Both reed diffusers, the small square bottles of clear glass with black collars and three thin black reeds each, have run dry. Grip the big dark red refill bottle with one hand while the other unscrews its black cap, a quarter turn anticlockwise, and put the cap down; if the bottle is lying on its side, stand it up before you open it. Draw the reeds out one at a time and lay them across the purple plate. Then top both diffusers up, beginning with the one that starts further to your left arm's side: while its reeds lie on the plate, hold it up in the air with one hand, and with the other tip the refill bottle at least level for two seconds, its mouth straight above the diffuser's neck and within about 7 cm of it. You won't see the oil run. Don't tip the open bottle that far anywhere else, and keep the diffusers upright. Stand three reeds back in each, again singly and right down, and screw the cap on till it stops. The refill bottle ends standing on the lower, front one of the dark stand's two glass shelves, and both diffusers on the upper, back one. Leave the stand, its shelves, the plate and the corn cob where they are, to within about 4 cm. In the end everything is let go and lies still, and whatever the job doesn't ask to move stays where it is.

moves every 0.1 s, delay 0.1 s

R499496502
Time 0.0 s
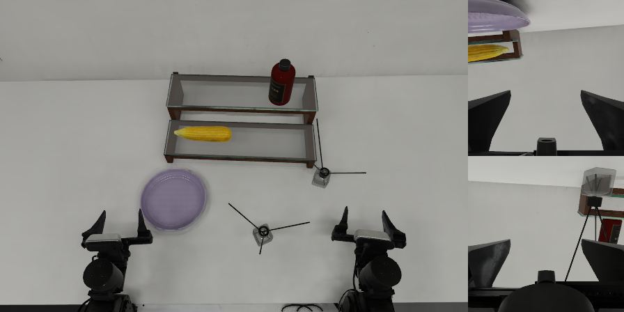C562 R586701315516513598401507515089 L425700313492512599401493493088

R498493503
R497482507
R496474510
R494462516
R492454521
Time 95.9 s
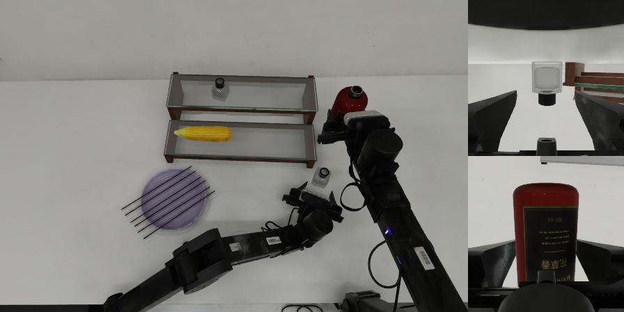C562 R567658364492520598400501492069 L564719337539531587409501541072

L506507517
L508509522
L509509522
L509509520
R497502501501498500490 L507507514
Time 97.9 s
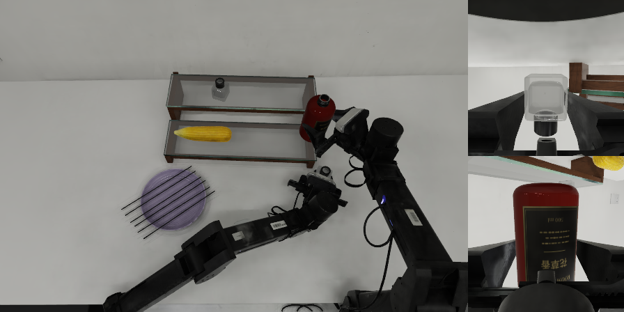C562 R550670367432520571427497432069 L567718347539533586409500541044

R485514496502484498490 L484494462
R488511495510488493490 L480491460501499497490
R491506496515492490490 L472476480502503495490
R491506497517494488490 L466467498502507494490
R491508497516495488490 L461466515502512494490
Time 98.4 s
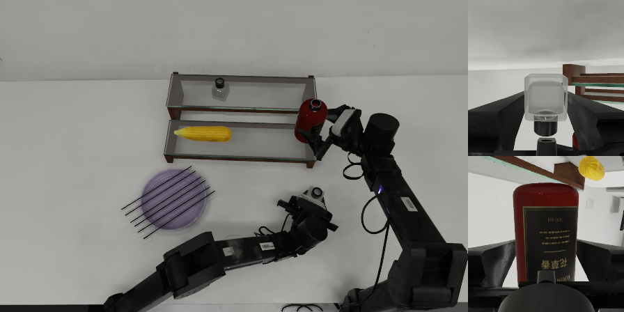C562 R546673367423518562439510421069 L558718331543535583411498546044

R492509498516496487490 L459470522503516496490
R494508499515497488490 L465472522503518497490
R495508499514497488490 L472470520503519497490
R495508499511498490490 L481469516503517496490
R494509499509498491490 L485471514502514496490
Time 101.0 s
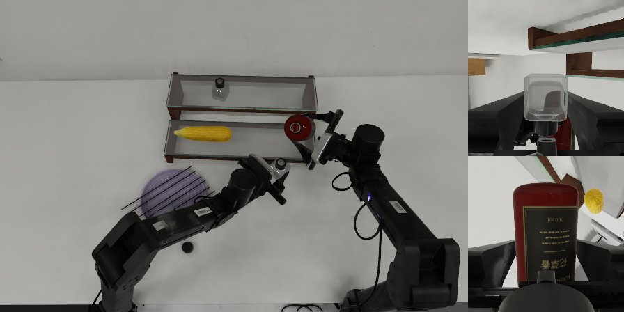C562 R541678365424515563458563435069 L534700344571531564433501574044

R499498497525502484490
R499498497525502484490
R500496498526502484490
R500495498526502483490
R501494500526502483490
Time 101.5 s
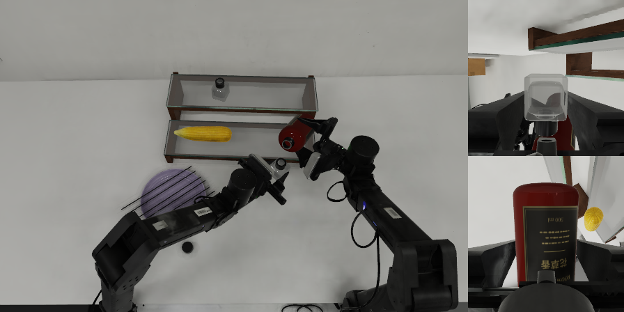C562 R539679363426509567476589462069 L534701344571531564433501574044

R502492501526502484490
R503491502525502484490
R503491503524503484490
R503491503522503486490
R503491502519503488490
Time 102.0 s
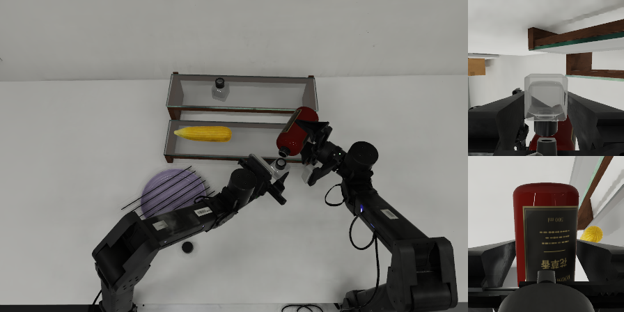C562 R538676363427501568499600498069 L534701344571531564433501574044

R503492502514503491490
R502493501510503493490
R503496501506503497490
R503497502503503499490
R503498502
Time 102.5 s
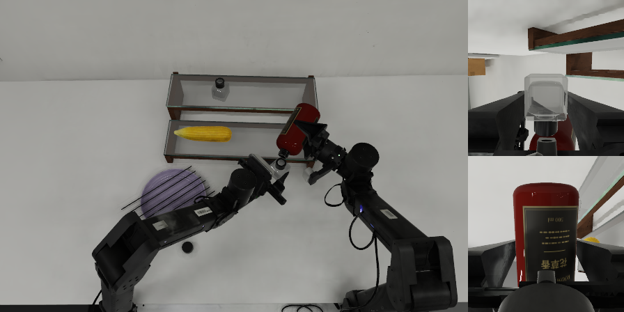C562 R538674363427497568510598515069 L534701344571531564433501574044

R503498503
R504499503
R503499502
R501499501
hold
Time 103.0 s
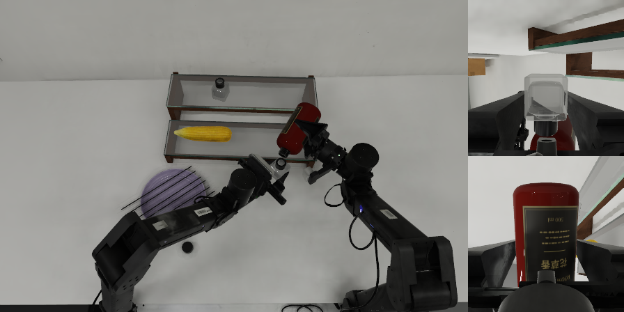C562 R539674363428497569510598516069 L534701344571531564433501574044

hold
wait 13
R502499501498500501490
R503499502496500502490
R502503503491499506490
R502507503486499509490
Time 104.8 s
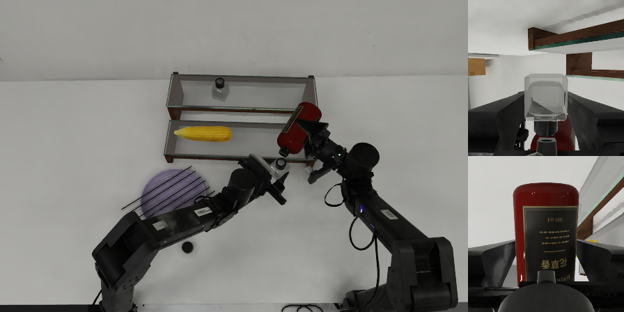C562 R539673363429497570508599513069 L534701344571531564433501574044

R501509502481499513490
R500510500478499515490
R500508500476499516490
R500505501476499516490
R502502502476499517490 L493499504
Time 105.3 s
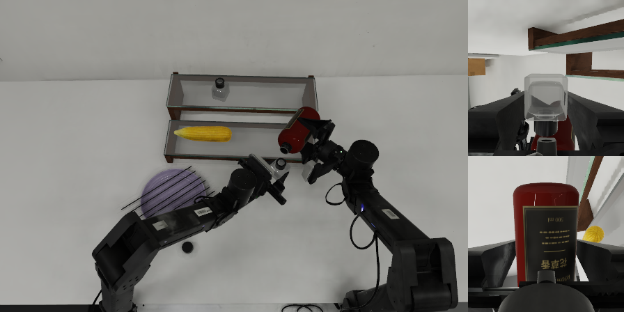C562 R540677364429504570489598483069 L534701344571531564433501574044

R502502503476499517490 L486497509
R503501504476499517490 L474494518500499500490
R502501504476498517490 L464491525500498500490
R486510488476499517490 L455489532500496500490
R469518473477501518490 L449489536500496500490
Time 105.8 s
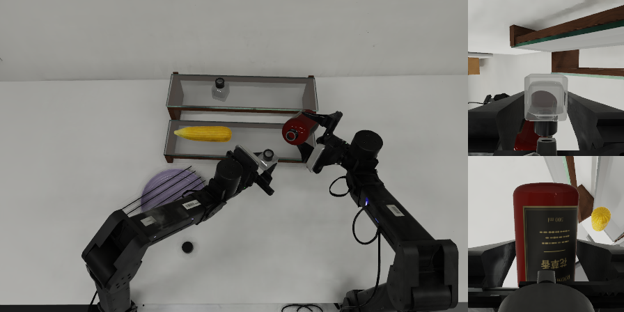C562 R541677366428511569466580451069 L523698352569531566430501572044

R454523460477501518490 L447488538500495500490
R451521457479502518490 L448488539500494500490
R453519456480503518490 L451486541500492500490
R455519456481504517490 L452484542500491500490
R456519456481504517490 L453485545500489500490
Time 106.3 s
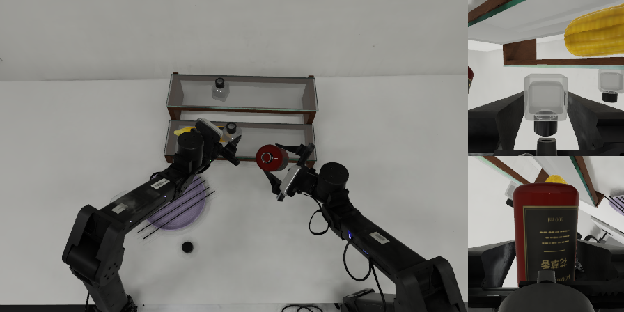C562 R520689345426517565448547429069 L498692371559531574422501562044

R457518457482504517490 L454489547499488500490
R459517459482504517490 L455491549499485500490
R461516461483504516490 L455491550499484500490
R470517470486504514490 L455493550499482500490
R478517478488504512490 L454495551498481500490
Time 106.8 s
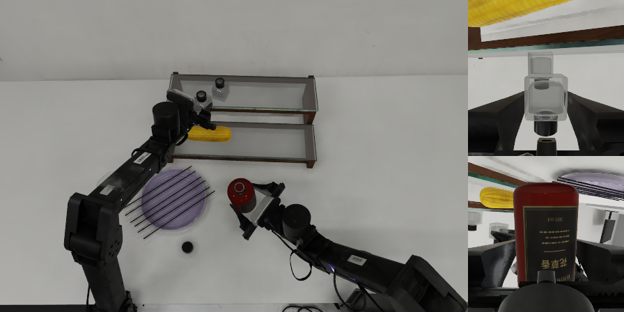C562 R500700323424521562439511422069 L476685394541530586410500543044

R490515491494504508490 L460502545498483500490
R496512498499502505490 L465507539498485499490
R500512503501501502490 L477514525499489499490
R500512502 L486517514499492499490
R500511501 L494516506500496499490
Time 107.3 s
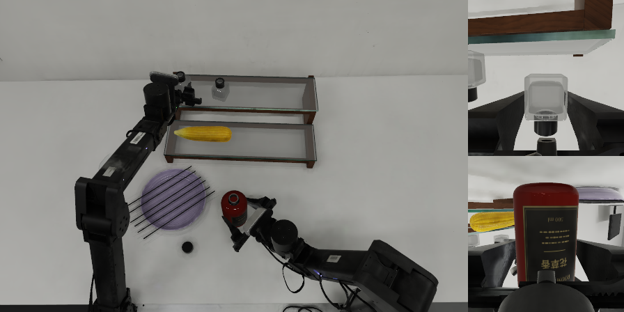C562 R496710319426522563435500424069 L460688412520531593402500521044

R500509500 L498513504
R500503501502500502490 L499512502
L499513501
L499508501500500500529
L499502501500500500529
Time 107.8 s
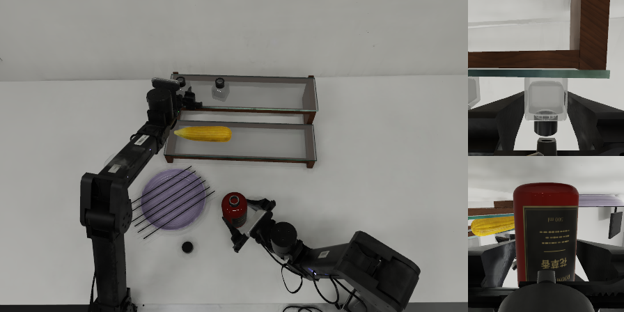C562 R496713319425520564435499424069 L459694413518531593402501519046

L499501501500500500525
L499504500499500500506
L499505500
L499505499
L499505499
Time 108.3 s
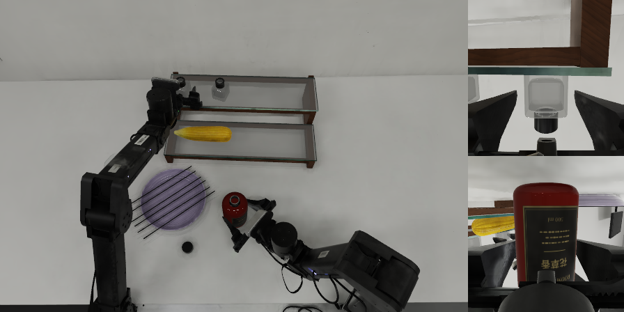C562 R496713319425519564435499424069 L459693413518530594402501519072

L499504500
L499503500
L500502500
hold
hold
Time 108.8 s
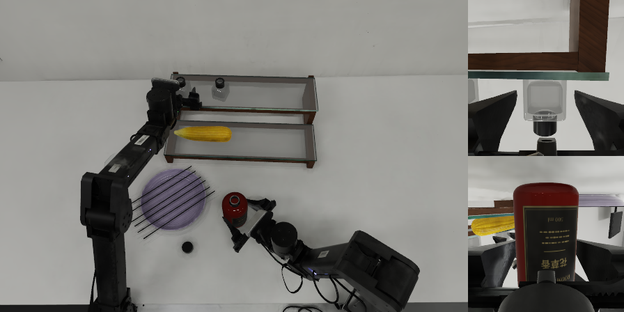C562 R496713319425519564435500424069 L459694413518531593402501519072

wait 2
L498497493
L497495487
L495487477
L493480471
L493481463500503501460
L494485459498505503460
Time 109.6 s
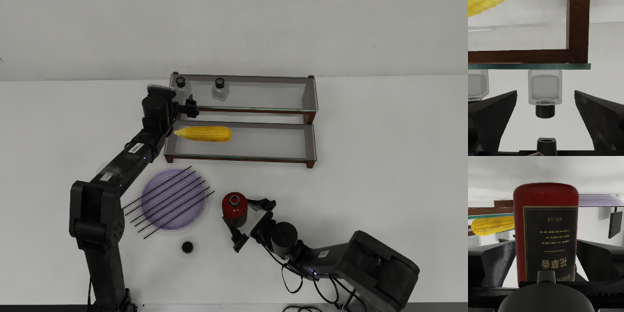C562 R496713319425519564435500424069 L457691403518533593402501519065

L498500449492511507460
L502512440487515510478
L505521434483518512491
L506524432483519512500
L506527431483520512500
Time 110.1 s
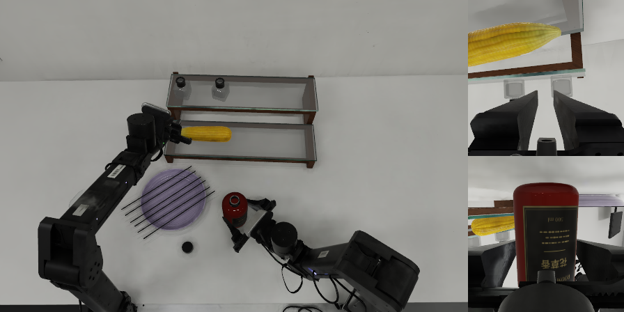C562 R496713319425519564435500424069 L457694377530551581407495537018

L506528430483520512500
L506528429484520512500
L507527429484521511500
L506528430484520510500
L505528430484520510500
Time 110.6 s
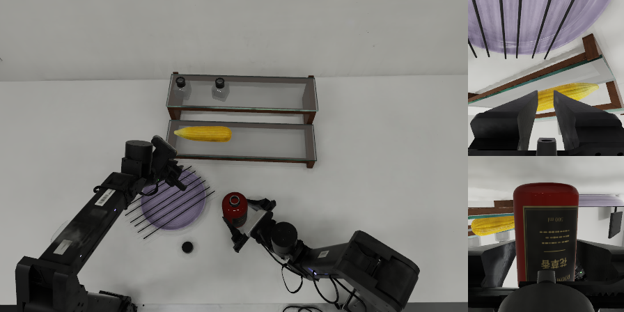C562 R496713319425519564435500424069 L460706345539575553424494564018

L504524437487516508500
L503521446490513506500
L502514462494508503500
L502510473497505502500
L502503486
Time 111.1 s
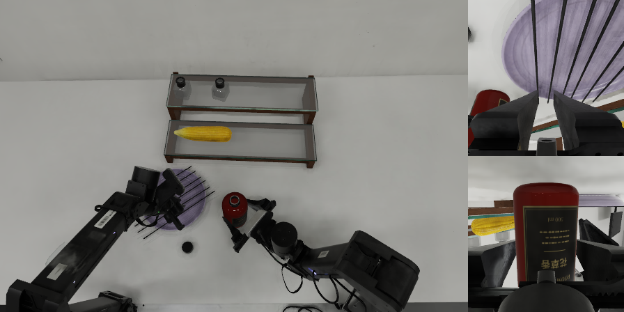C562 R496713319425519564435500424069 L462717321539587531438500579018

L501500494
hold
hold
hold
hold
hold
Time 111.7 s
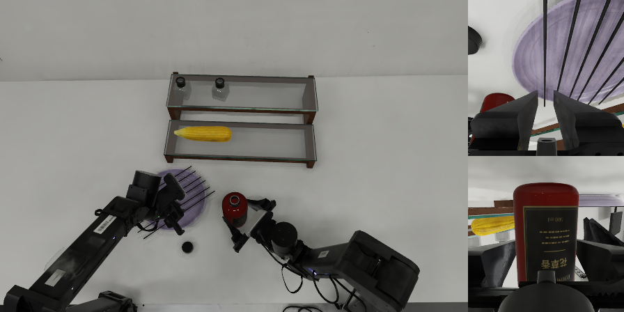C562 R496713319425519564435500424069 L462717319539587530439500579018

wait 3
L500506500
L500511500
L501515502
L501516503
L501514503
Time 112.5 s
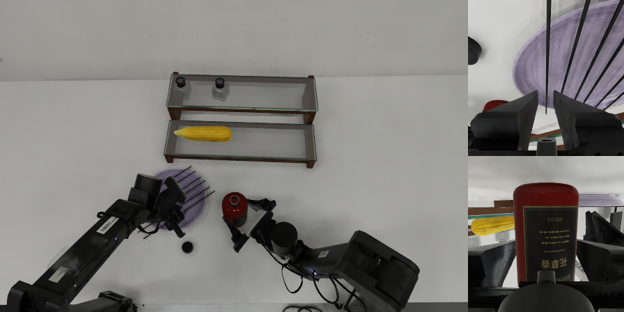C562 R496713319425519564435500424069 L462721318539587529440500580018

L501511503
L501505503502500499482
L501501503501500499482
L501499503501500499494
L501499503
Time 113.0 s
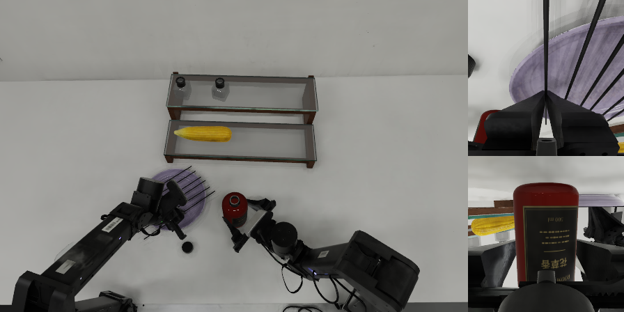C562 R496713319425519564435500424069 L462726318539587529440500580002

L501499502
L501499502
hold
hold
hold
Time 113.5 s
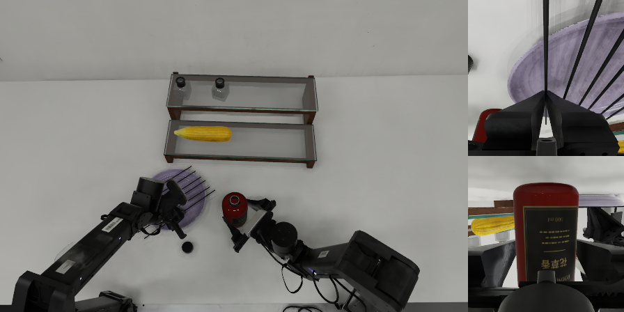C562 R496713319425519564435500424069 L462725319540587530440500580002

hold
L500491500
L500482500
L501469504501499498500
L502463507503499497500
L508457521507497493500
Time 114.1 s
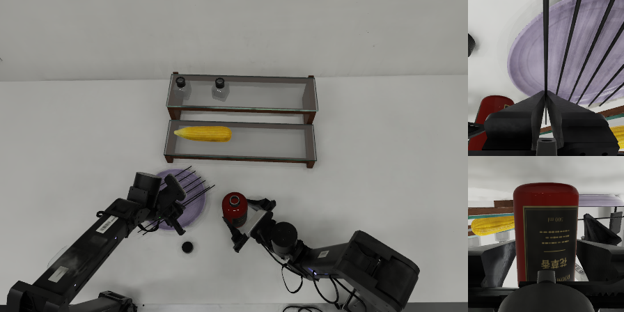C562 R496713319425519564435500424069 L463717321541585533439499580002

L513456533509496490500
L518454545512495488500
L520454551513494487500
L521453554514494486500
L520453555514494485500
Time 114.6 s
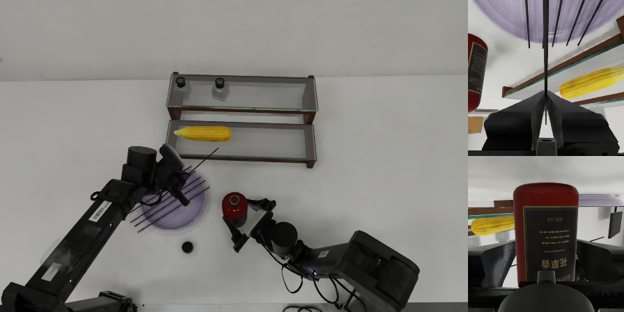C562 R496713319425519564435500424069 L469696339551570550434495575002

L520453556515494485500
L520453557515494485500
L520454557515494485500
L521454557515494485500
L521454557515494485500
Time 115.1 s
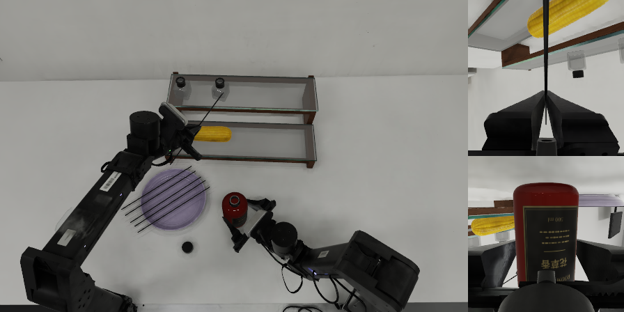C562 R496713319425519564435500424069 L478676366559544568427493568002

L520454557516494484500
L519454557516493484500
L519455557516493483500
L518457555516493483500
L516461553516493483500
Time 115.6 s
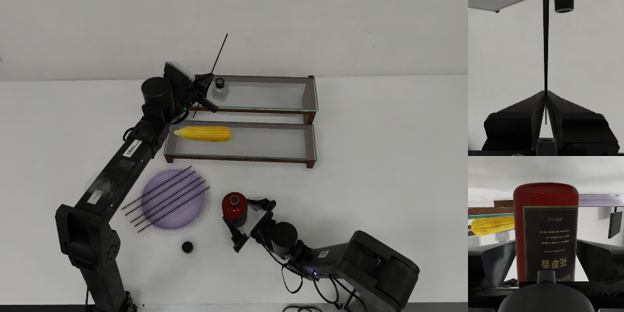C562 R496713319425519564435500424069 L487655393560510580421494560002

L514468546514494485500
L512473539513494486500
L510480532510495488500
L508486528509495489500
L506498521507496491500
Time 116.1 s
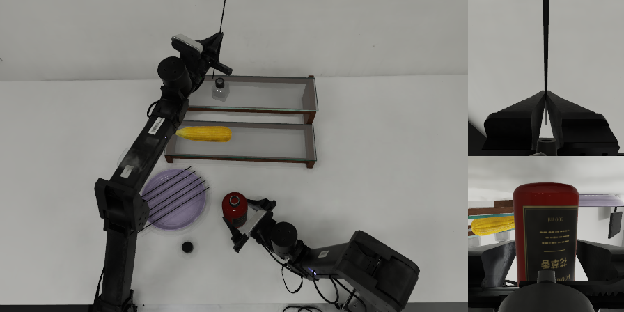C562 R496713319425519564435500424069 L493640413553478582416497554002

L504509516505496492500
L502515509502498495500
L500516505500498497500
L499510503
L499504502
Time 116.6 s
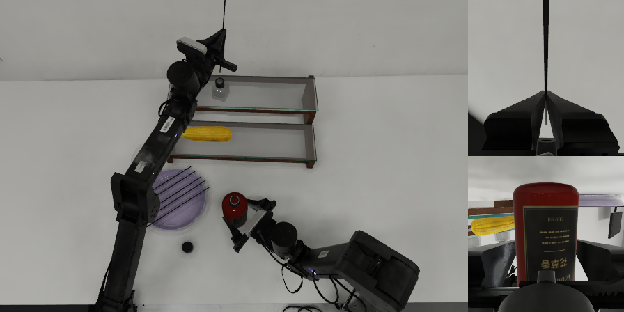C562 R496713319425519564435500424069 L495643418549469581414500552002

L499501501
L500503502
L500503502
L500503502
L500503502
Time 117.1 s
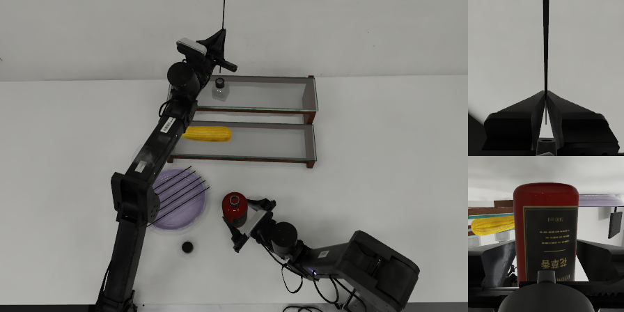C562 R496713319425519564435500424069 L494643418548469582414500551002

L500503501
L500503501
L501503501
L501502501
hold
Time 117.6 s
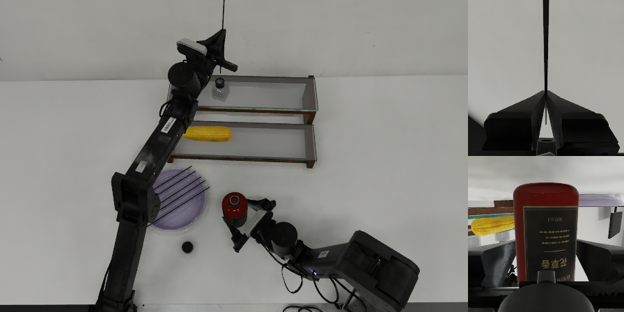C562 R496713319425519564435500424069 L495643418547469582414501550002

hold
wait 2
L500504499
L500508498499500501500
L499511497
L498508495
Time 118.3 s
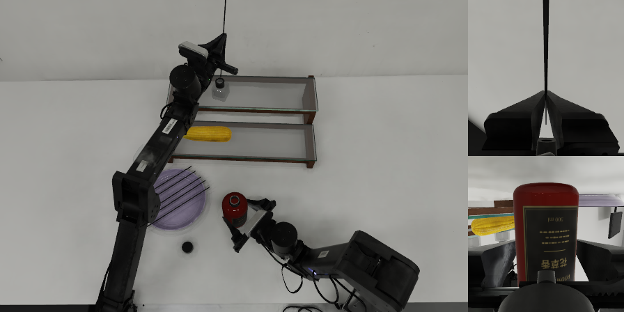C562 R496713319425519564435500424069 L495648418548472583414502550002

L498507494
L498508495
L497510495
L497511494
L496514494
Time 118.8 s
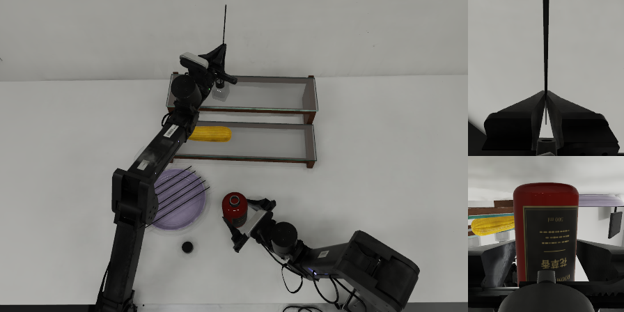C562 R496713319425519564435500424069 L494656417548472583414502550002

L496516494
L496514494
L496511495
L496502496502500499524
L497497498502500500524
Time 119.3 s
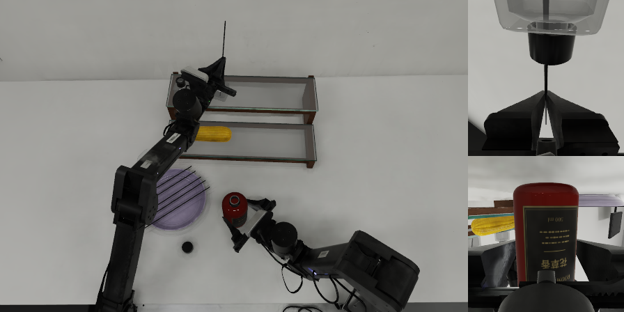C562 R496713319425519564435500424069 L493665415548472583414502550005

L498496499501500500516
L498495499
L498495499
L498495499
L499496499
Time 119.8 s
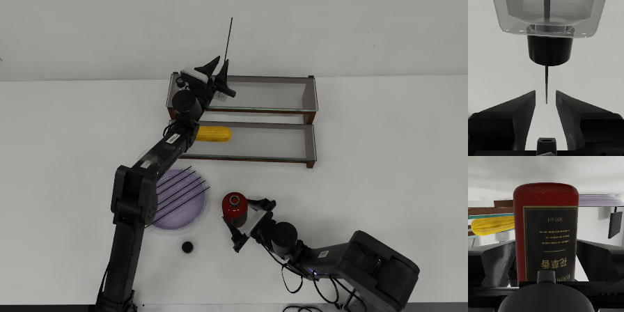C562 R496713319425519564435500424069 L493665415548471583413502550024

L500497499
hold
hold
hold
L498502496
L496503493
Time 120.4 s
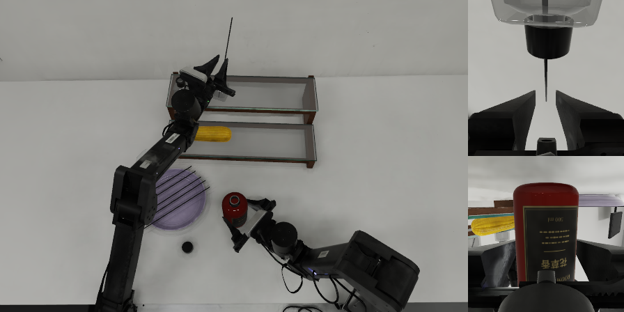C562 R496713319425519564435500424069 L493664414548471583414502550024

L492504487501501500493
L488505483501500500493
L485508476497501503500
L484511470493502507500
L484515465489504512500
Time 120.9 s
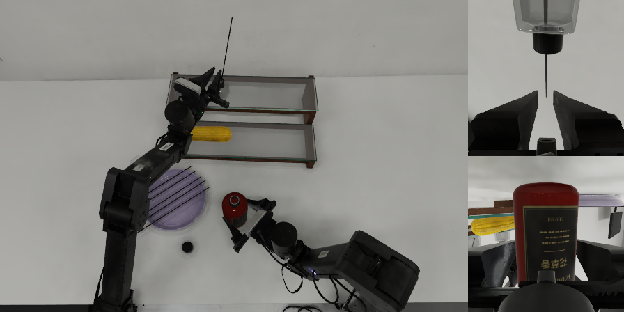C562 R496713319425519564435500424069 L488668406549476584414501551018

L485522463485504516500
L487529462482505518500
L488531461481505519500
L487533460481505519500
L486533459481506519500
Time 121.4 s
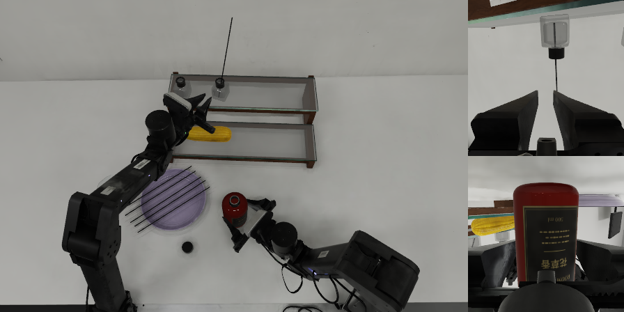C562 R496713319425519564435500424069 L481677387557509582418495557018

L486534458481506519500
L486535457480506519500
L486535455480506519500
L484534454480506519500
L483534453481507519500
